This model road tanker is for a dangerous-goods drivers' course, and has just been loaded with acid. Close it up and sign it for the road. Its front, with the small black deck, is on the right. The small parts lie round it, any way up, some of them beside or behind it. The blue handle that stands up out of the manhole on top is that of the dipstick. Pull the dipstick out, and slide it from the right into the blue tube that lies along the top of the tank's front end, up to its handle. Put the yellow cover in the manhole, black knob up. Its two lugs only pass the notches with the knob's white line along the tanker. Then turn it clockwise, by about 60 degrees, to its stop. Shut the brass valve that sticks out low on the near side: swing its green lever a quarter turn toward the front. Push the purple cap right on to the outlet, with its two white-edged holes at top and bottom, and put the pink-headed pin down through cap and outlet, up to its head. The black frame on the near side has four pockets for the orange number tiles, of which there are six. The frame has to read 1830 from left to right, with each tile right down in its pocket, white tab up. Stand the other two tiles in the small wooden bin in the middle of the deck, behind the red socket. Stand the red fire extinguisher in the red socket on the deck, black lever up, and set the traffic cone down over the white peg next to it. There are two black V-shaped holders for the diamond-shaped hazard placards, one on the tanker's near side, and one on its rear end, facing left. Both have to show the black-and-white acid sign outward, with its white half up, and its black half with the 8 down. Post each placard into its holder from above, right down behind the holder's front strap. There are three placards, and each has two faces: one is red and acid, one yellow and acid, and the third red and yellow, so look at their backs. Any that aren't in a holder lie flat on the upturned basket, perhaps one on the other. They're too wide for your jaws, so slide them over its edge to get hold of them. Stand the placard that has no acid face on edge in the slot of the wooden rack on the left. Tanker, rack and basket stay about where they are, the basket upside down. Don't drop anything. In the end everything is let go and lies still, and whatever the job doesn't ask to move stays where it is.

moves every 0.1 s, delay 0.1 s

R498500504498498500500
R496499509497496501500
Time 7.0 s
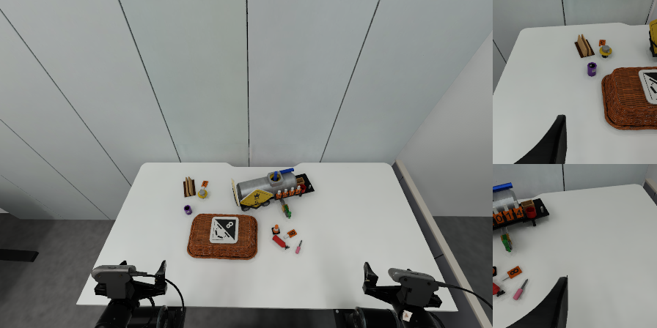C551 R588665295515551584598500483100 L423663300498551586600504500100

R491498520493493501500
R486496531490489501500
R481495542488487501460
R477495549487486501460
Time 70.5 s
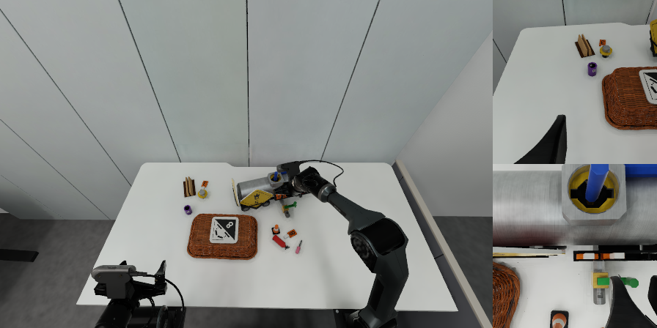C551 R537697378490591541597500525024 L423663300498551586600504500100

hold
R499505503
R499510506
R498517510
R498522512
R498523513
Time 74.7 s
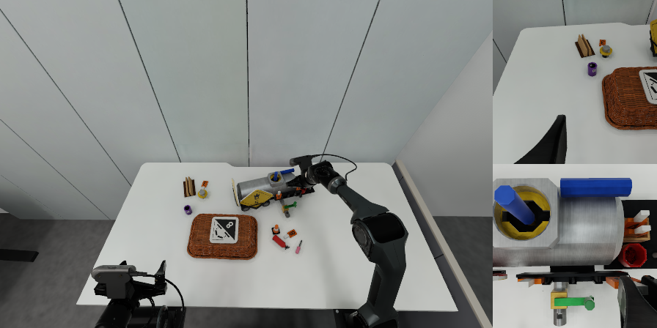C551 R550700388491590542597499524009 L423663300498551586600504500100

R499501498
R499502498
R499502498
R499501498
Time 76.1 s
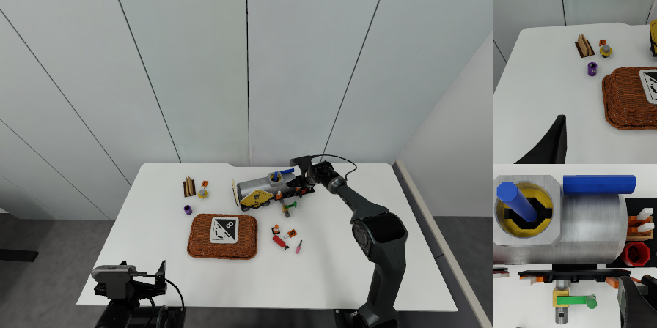C551 R550700387490591541597500525009 L423663300498551586600504500100

hold
hold
R499498502
R499498502
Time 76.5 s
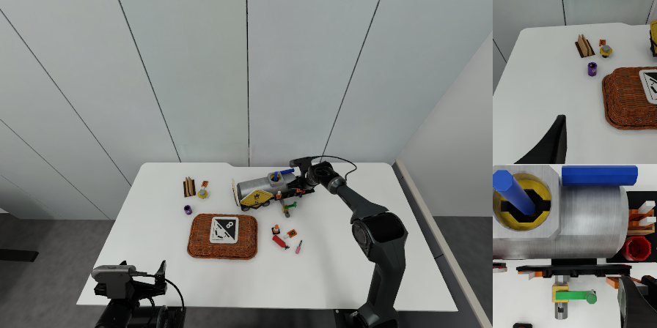C551 R550701386491592539597500525009 L423663300498551586600504500100

R499498502
R499498502
R499499501
hold
hold
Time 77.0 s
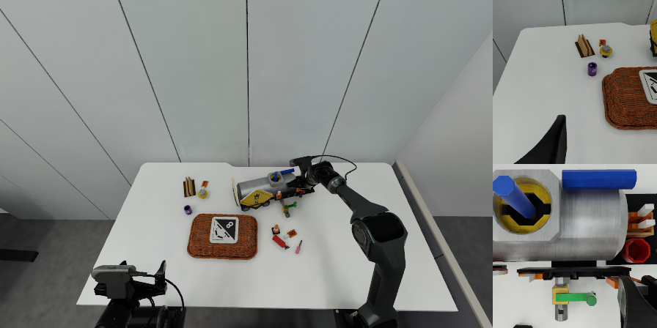C551 R550701387490591540597500525009 L423663300498551586600504500100

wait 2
R499501501
R499502500
R499503500
R500505500
R500506500499500500492
R500508500
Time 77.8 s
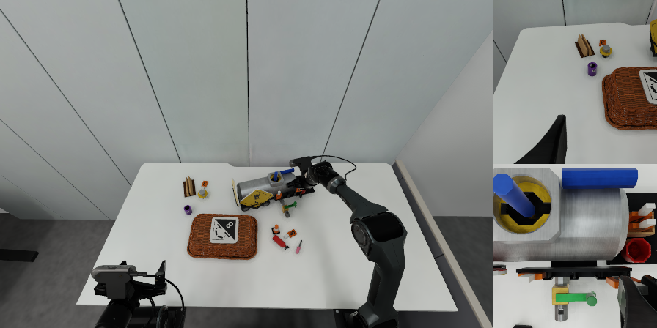C551 R550701387490592539597500525009 L423663300498551586600504500100

R500508499
R500506500499500500492
R500506500
R499506502501499500492
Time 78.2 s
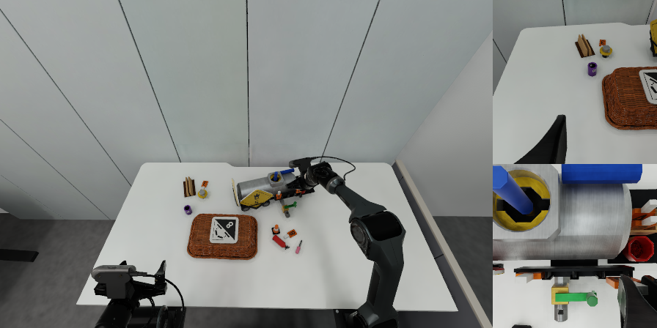C551 R550703387491592538597500525009 L423663300498551586600504500100

R498506504
R498506504
R499506502
R500506501
R500506500
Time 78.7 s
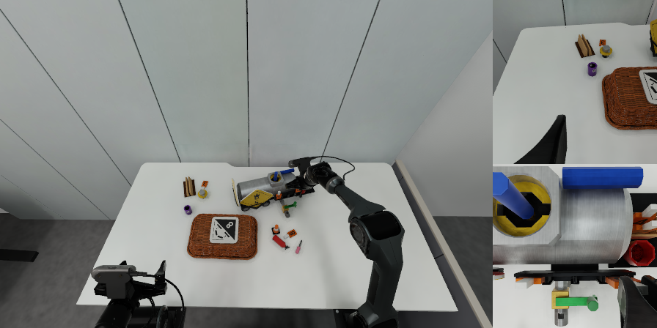C551 R550703388490592539597500525009 L423663300498551586600504500100

R500504500
R500503499
R500502499
hold
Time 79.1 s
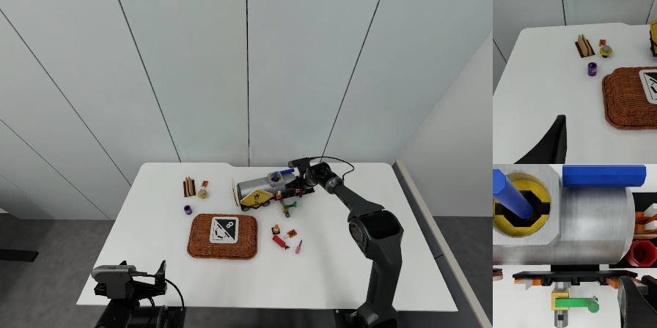C551 R550704388490592539597500525009 L423663300498551586600504500100

hold
R500505500501500500492
R500509500
R501512500
R501513500
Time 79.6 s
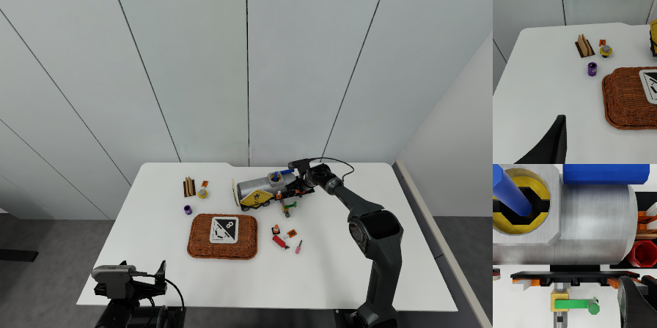C551 R550706388490591539597499526009 L423663300498551586600504500100

R501511500
R501508500
R501504500
R501502500
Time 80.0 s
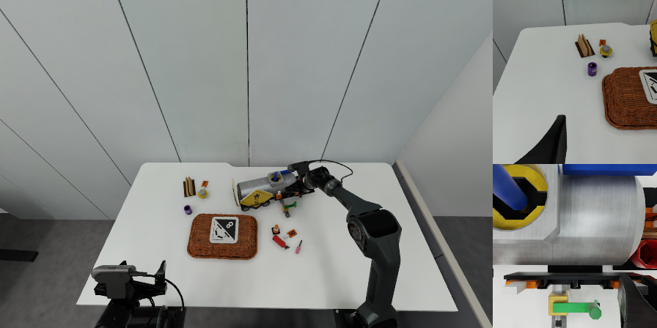C551 R550709388490591540597499526009 L423663300498551586600504500100

hold
hold
R501501500500501500514
R501501500500501500509
R501501500500501500506
